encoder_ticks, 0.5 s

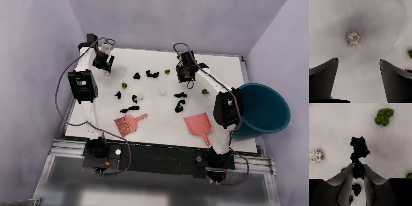R joints 25 115 94 -34 3 5, 450 -105 106, 54 19 -82, 32 -95 -1, 15. L joints 10 133 120 -57 12 28, 504 388 85, 39 -13 -91, -33 -94 0, 72. Camera -161 19 947, 46 3 -89, 8 -100 1
2334,3358,3115,1656,2083,2104,15,2166,3556,3418,1402,2188,2367,72

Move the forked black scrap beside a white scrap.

2423,3453,3230,1614,2042,2026,12,2150,3412,3215,1459,2154,2309,73
